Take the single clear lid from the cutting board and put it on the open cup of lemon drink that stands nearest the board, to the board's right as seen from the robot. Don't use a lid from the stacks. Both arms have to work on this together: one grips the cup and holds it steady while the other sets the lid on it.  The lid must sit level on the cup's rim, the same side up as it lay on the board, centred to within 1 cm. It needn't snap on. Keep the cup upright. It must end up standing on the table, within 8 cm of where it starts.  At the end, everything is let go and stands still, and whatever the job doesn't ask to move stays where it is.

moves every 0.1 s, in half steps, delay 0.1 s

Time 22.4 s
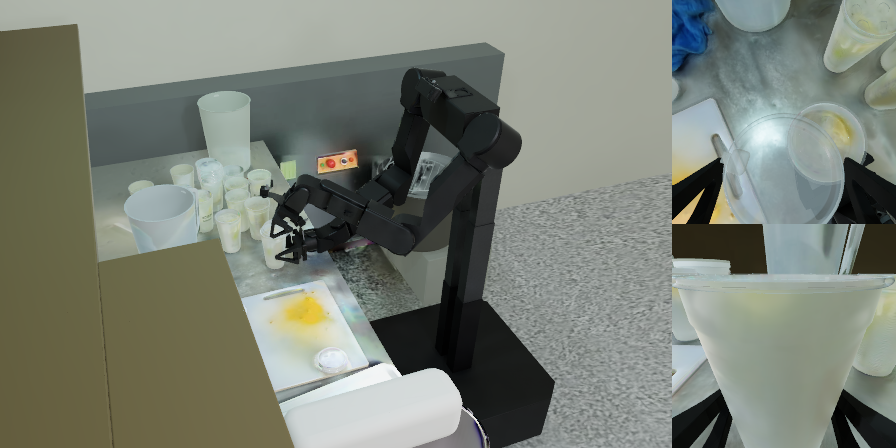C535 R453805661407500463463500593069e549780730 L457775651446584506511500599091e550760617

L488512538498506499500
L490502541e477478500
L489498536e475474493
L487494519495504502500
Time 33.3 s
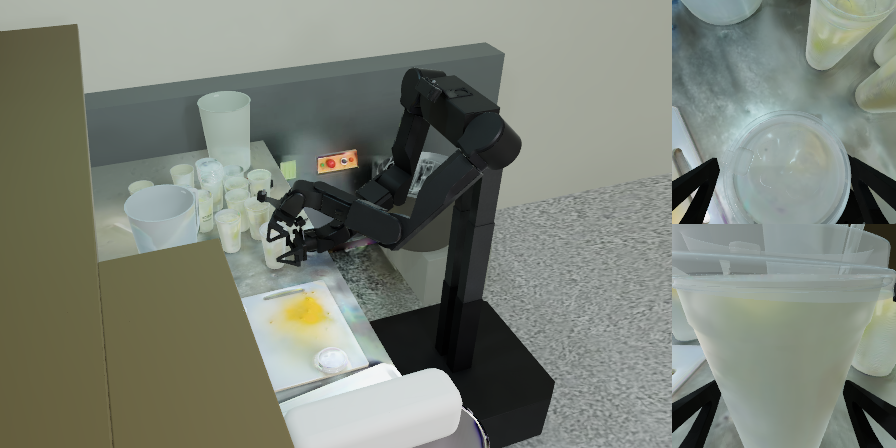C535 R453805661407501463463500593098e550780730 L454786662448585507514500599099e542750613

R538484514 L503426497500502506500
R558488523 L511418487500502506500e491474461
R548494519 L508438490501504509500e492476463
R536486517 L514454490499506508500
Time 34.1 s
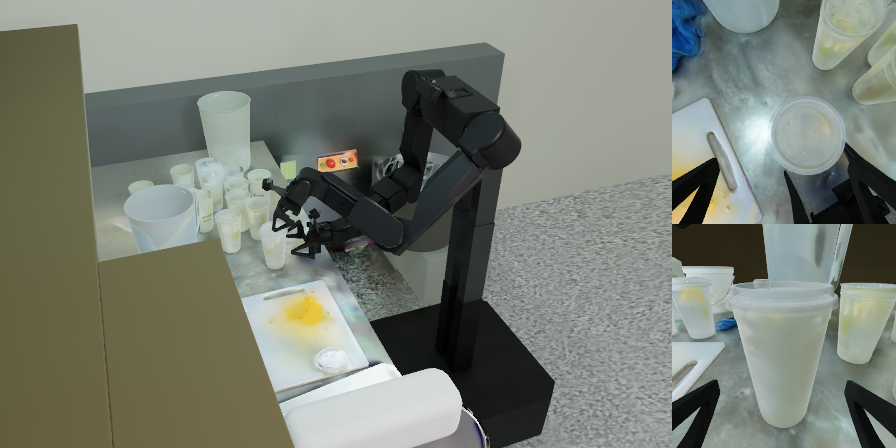C535 R465800666407501464464501593099e561782737 L460771655447585506513501599099e542746603

R520486509 L517484500e501486475
R515492505 L509484499499504504500
R514496507 L504474501502504507500
R516494508 L508476503502504505500
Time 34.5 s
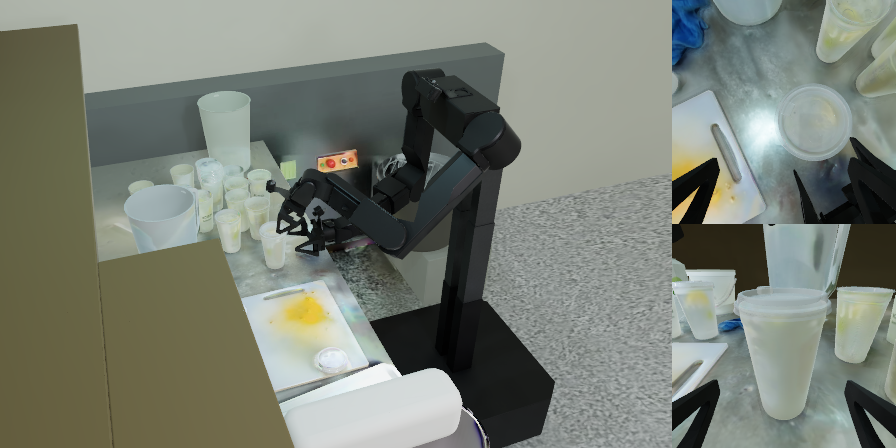C535 R468798667407500463463501593099e564782739 L463771653448585506513501599099e543745599

R520494509 L511480498e497482480
R520492509 L511480498e495480477
R515496505 L504478499496504505500
R509496505 L501480509
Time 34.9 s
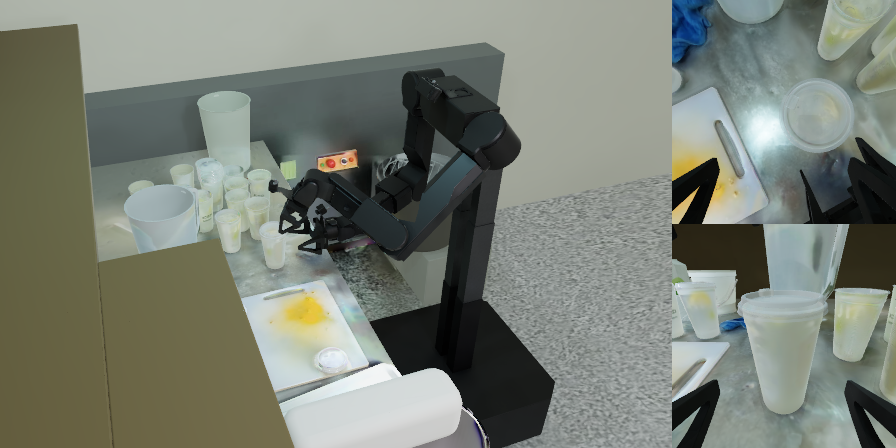C535 R470797668407500463463501593099e566782740 L464770651448585507513500599099e543743596

R505498504 L502486513
R505500504 L500486513
R505500504 L500486513
R505500504 L500488511
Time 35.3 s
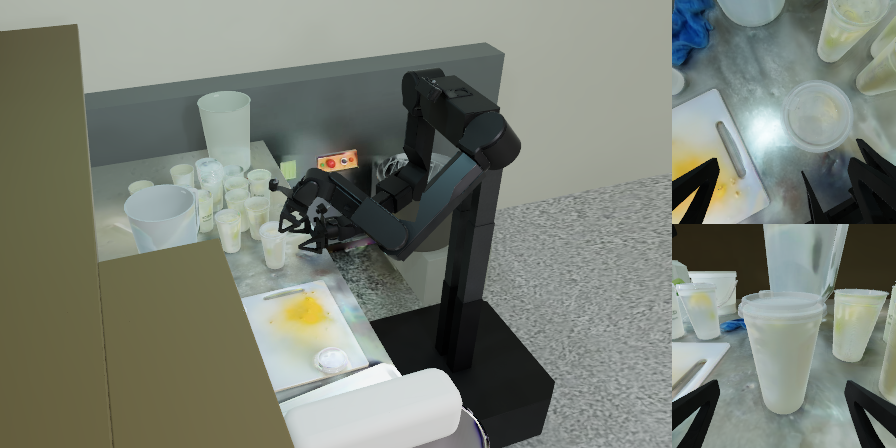C535 R470797668407500463463501593099e566782740 L464769651447585507513500599099e543743595

R505500504 L500488511
R505500504 L500490511
R505500504 L499490510
R506502502 L499490510
R504502499 L499490508
L499490508
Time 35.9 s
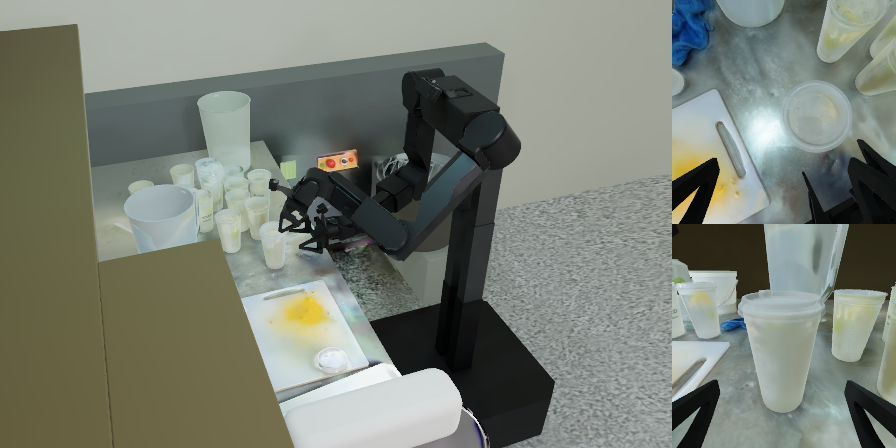C535 R470797668407500463463500593099e566782741 L464769651447584507513500599099e543743595

L499490508
L499490510
L499490508
L499490508
L499490508
L499490510
L499490510
L500492506
L500494506
L500492506
L500494506
L500494506
L500494506
L502494507
L502494507
L500494506
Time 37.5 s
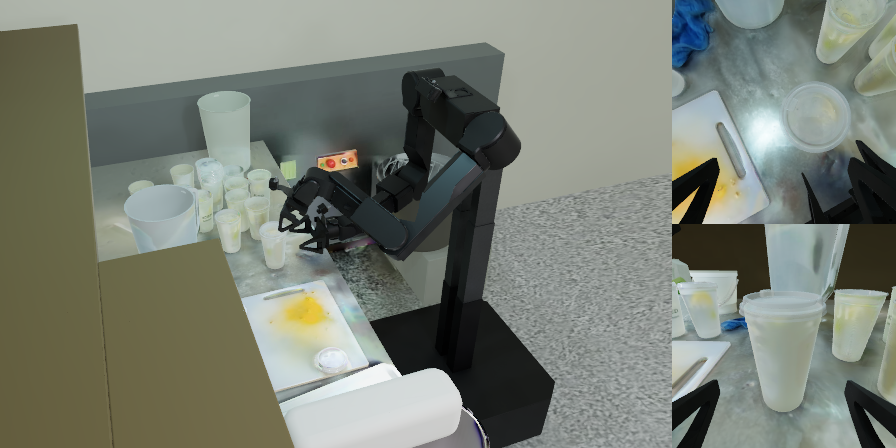C535 R471797668407500463463500593099e566782741 L464769651447584507514500599099e543743595

L501496504
L499496504
L499496504
L499496504
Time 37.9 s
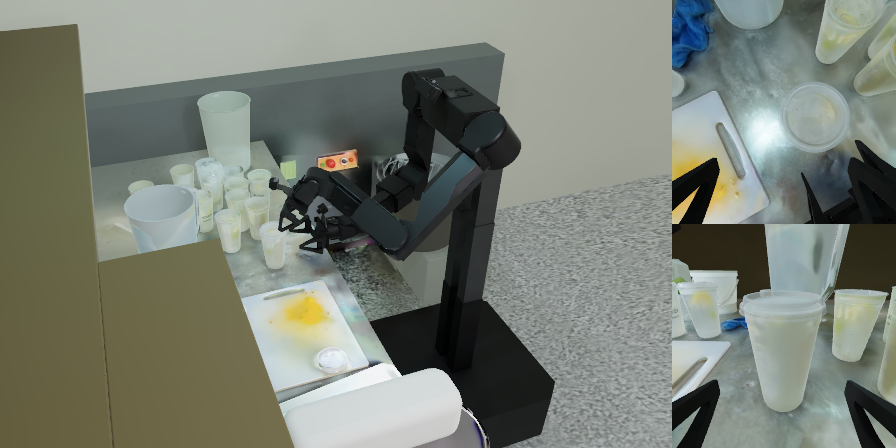C535 R471797668407500463463500593099e566782741 L464769651446584507514500599099e543743595

L499498502
hold
hold
hold
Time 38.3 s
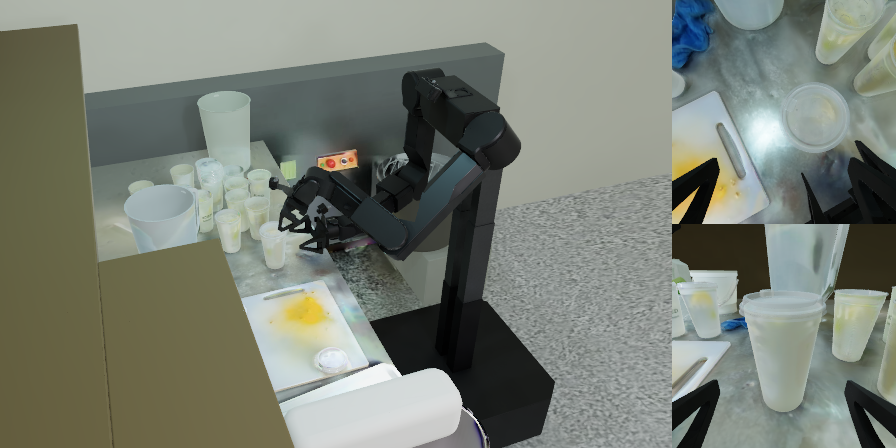C535 R471797668407500463463500593099e566782741 L464768651446584507514500599099e543743595

done
